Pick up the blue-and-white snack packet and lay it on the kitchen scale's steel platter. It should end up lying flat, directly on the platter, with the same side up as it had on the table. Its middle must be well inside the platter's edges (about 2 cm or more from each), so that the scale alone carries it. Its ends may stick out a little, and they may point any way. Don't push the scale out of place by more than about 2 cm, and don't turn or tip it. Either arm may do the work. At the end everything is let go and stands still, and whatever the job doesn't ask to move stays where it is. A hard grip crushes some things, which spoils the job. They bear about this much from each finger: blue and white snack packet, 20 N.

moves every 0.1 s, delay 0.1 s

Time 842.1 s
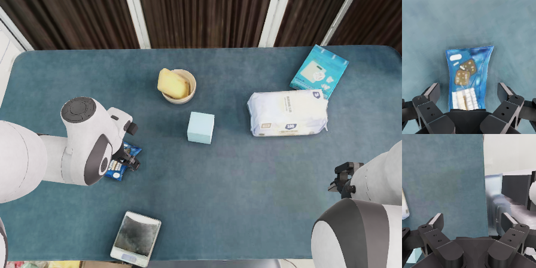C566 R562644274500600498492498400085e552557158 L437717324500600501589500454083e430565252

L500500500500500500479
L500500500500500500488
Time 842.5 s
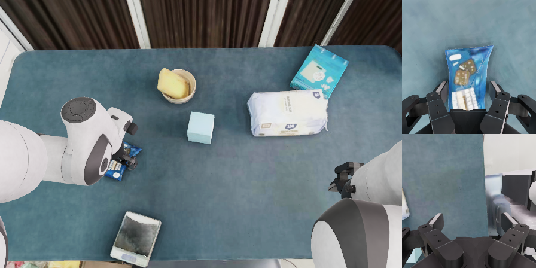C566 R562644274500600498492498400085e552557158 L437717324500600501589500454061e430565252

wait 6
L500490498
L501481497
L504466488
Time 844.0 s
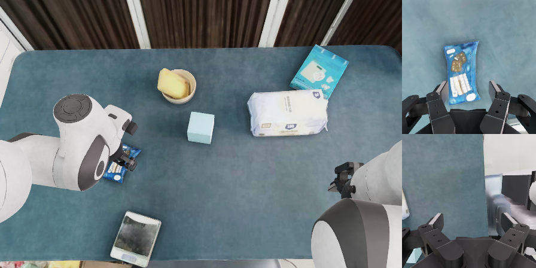C566 R562644274500600498492498400085e552557158 L440704319499600502588502453061e431557240

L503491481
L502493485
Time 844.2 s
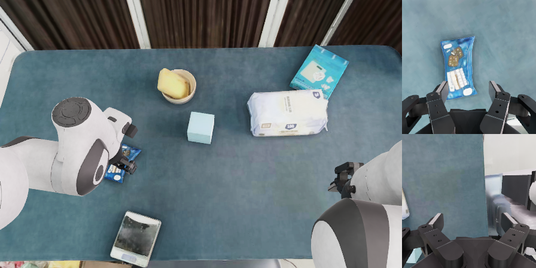C566 R562644274500600498492498400085e552557158 L440703317499600502588502453061e431556238

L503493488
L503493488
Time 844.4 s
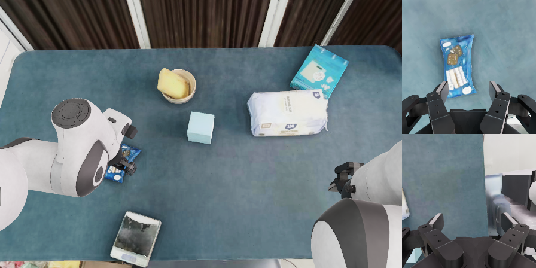C566 R562644274500600498492498400085e552557158 L440703316499600502588502453061e431556237

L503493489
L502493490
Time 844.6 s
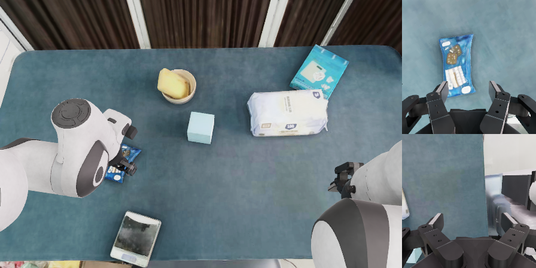C566 R562644274500600498492498400085e552557158 L440703315500600502589501454061e432556237

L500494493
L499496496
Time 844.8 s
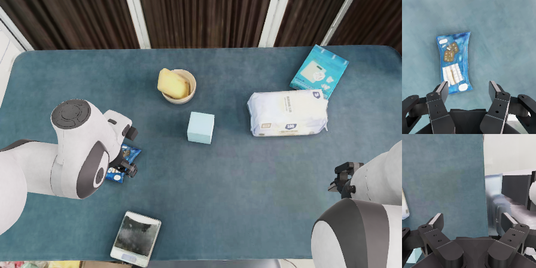C566 R562644274500600498492498400085e552557158 L441702314500600501589500454061e432555235

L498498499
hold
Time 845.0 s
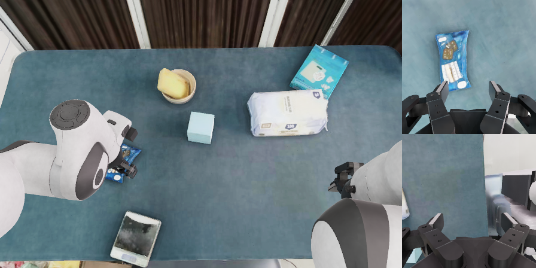C566 R562644274500600498492498400085e552557158 L441701313500600501589500455061e432555234

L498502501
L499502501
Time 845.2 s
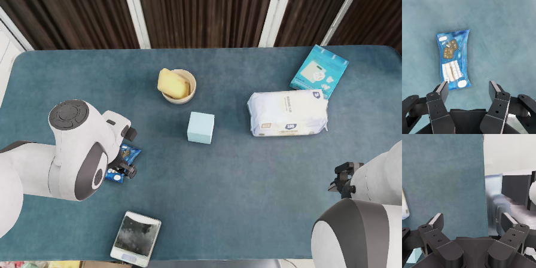C566 R562644274500600498492498400085e552557158 L441700313500600501589500455061e432555234

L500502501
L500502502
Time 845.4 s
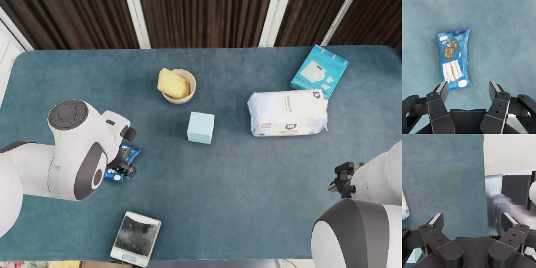C566 R562644274500600498492498400085e552557158 L440701313500600501589500455061e432555234

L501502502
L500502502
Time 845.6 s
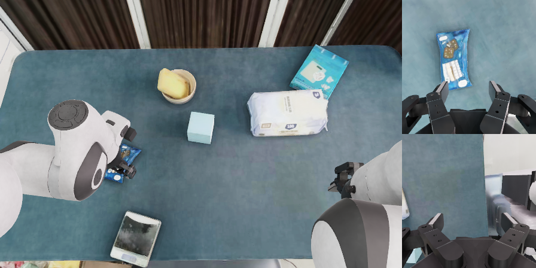C566 R562644274500600498492498400085e552557158 L441701313500600501589500454061e432555234

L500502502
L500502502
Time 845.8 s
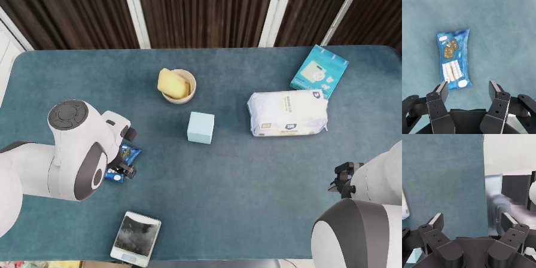C566 R562644274500600498492498400085e552557158 L440701313500600501589500454061e432555234

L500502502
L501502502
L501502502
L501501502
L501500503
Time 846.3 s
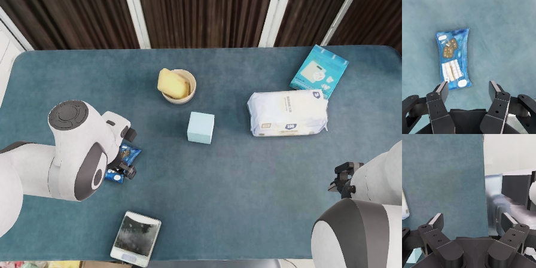C566 R562644274500600498492498400085e552557158 L440701313500600500589500454061e432555234

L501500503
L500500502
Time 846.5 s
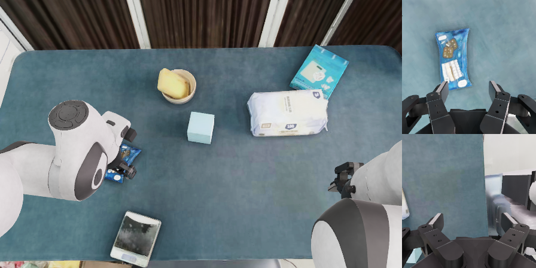C566 R562644274500600498492498400085e552557158 L440701313500600500589500454061e432555234

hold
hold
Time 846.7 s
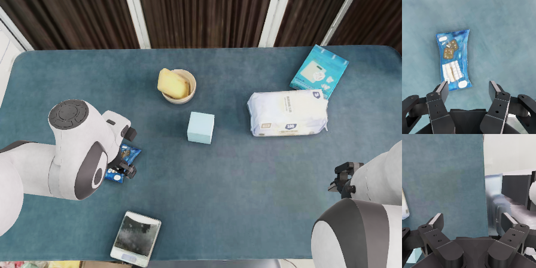C566 R562644274500600498492498400085e552557158 L441701313500600500589500454061e432555234

hold
L498500507500499500524
L496501513500499500524
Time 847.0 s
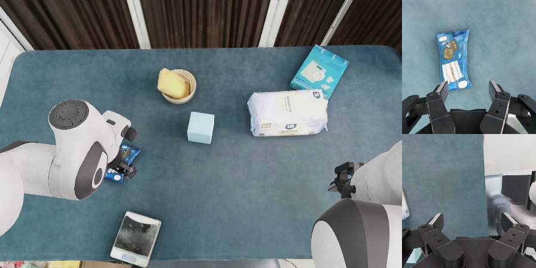C566 R562644274500600498492498400085e552557158 L441701313500600500589500454062e432555234

L492506521500499500521
L489511526499499500513
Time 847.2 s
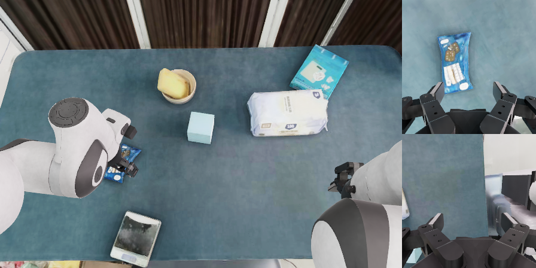C566 R562644274500600498492498400085e552557158 L440701315500600501589500454077e431555235

L489520523499499501500
L490527519
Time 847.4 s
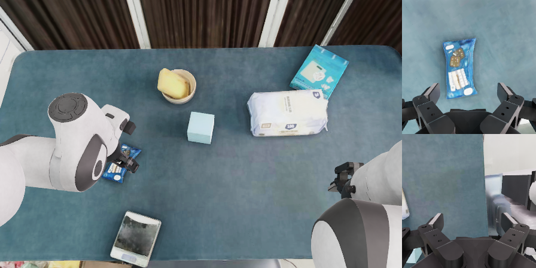C566 R562644274500600498492498400085e552557158 L439702319501600501589500455085e431557238

L493523511
L495523507
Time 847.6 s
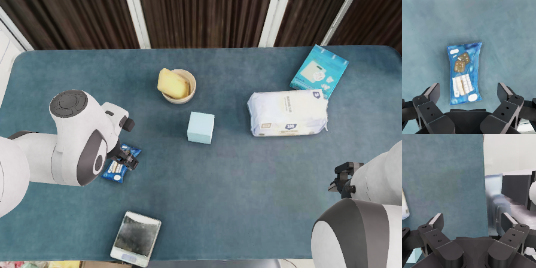C566 R562644274500600498492498400085e552557158 L438705321501600500590499456085e431559242

L496520505
L496518504
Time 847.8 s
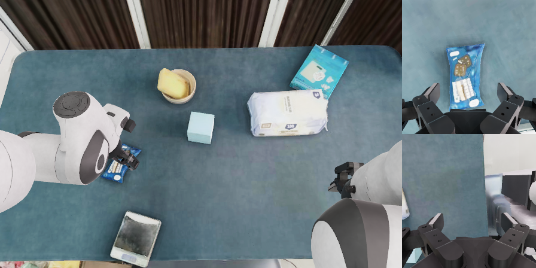C566 R562644274500600498492498400085e552557158 L438709322501600500590499456085e430561246

L496516503
L496511503
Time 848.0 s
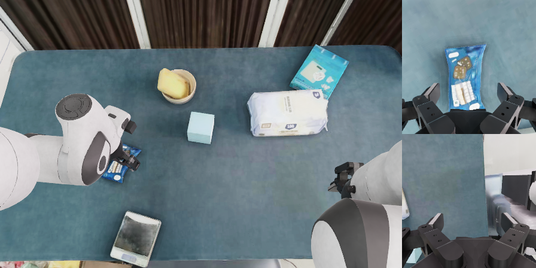C566 R562644274500600498492498400085e552557158 L438712322502600499590498457085e430562248

L496509503
L496508503
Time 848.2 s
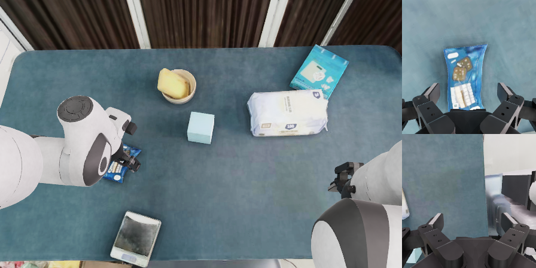C566 R562644274500600498492498400085e552557158 L438713322502600499590498457085e430563249

L496509503
L496510503
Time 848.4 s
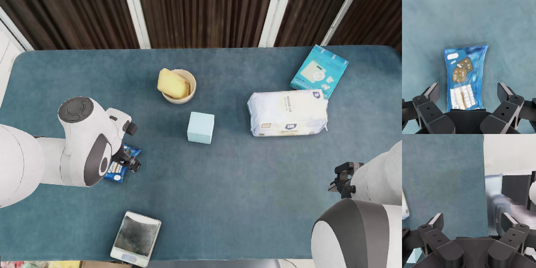C566 R562644274500600498492498400085e552557158 L438714322502600499590498457085e430564250

L496510503
L496507503
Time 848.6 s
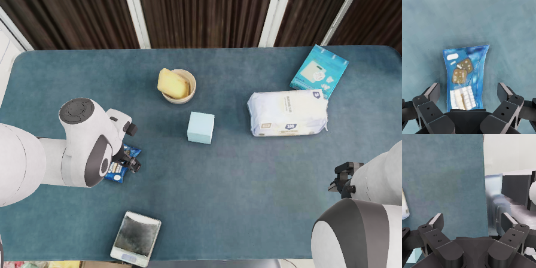C566 R562644274500600498492498400085e552557158 L438716322502600499590498457085e430564251

L497504503
L497501503
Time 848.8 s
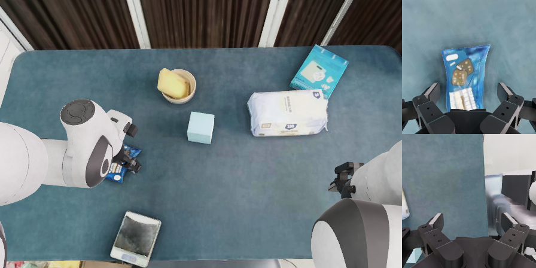C566 R562644274500600498492498400085e552557158 L438717322502600499590498457085e430565252

L497500502
L496500502
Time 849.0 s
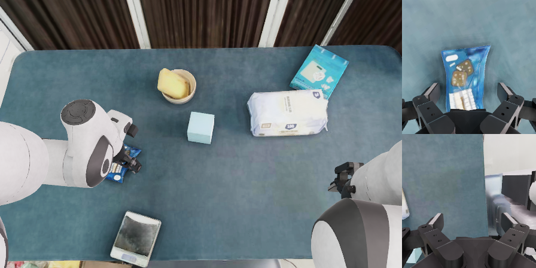C566 R562644274500600498492498400085e552557158 L438717322502600499590498457085e430565252

L496500502
L497500501
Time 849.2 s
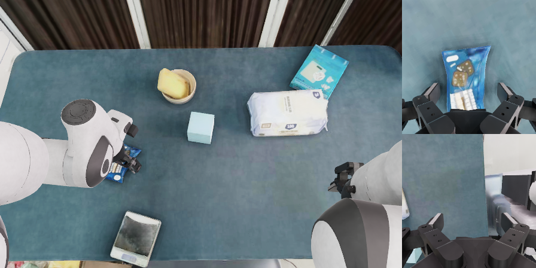C566 R562644274500600498492498400085e552557158 L438717322501600500590499456085e430565252

hold
hold
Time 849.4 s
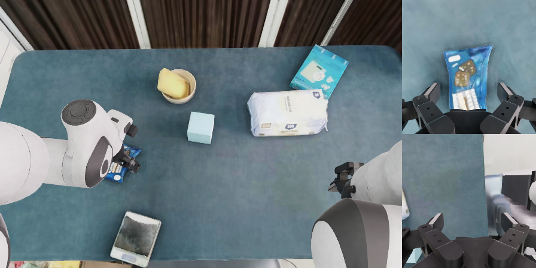C566 R562644274500600498492498400085e552557158 L437717323500600500589500454085e431565252

hold
hold
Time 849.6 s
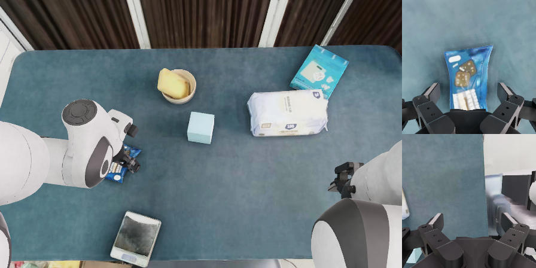C566 R562644274500600498492498400085e552557158 L437717323500600500589500455085e431565252

hold
hold
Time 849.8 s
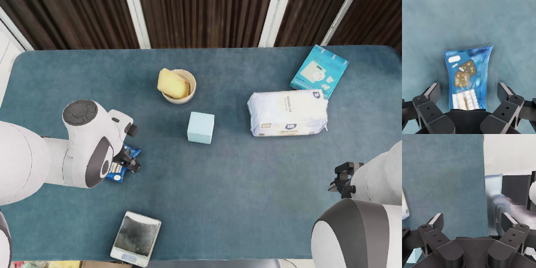C566 R562644274500600498492498400085e552557158 L437717323500600500589501455085e431565252

hold
L500500499500499500475
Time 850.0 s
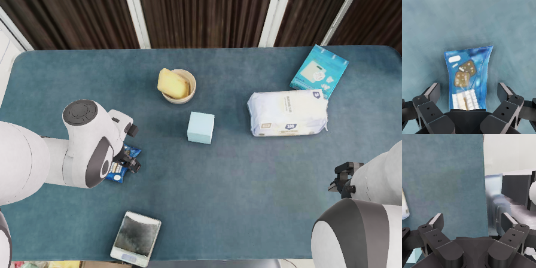C566 R562644274500600498492498400085e552557158 L437717323500600500589501455085e431565252

L500500499500499500475
L500500499500499500478
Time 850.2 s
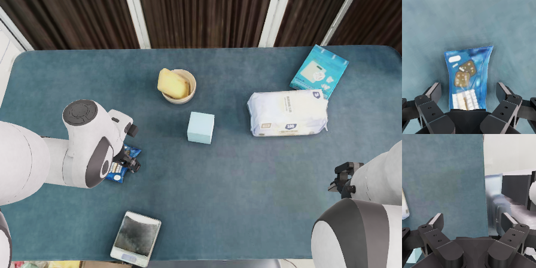C566 R562644274500600498492498400085e552557158 L437717323500600500590501456077e431565252

L500500499500500500487
hold
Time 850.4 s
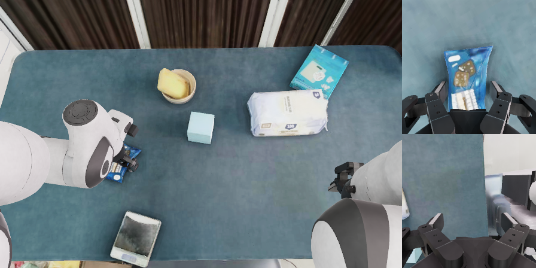C566 R562644274500600498492498400085e552557158 L438717323500600500590501456061e431565252

L498500499
L498500499
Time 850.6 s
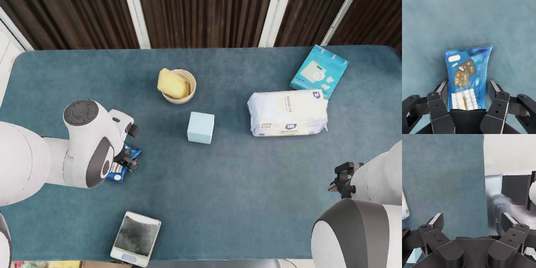C566 R562644274500600498492498400085e552557158 L438717323500600501590501456059e431565252

L498500499
L498500499
L498500499
L498500499
L498500499
L498500499
L498500499
L498500499
L498500499
L498500499
L498500499
L498500499
L498500499
L498497499
L498493499
L499485498
L500477496
L504466490
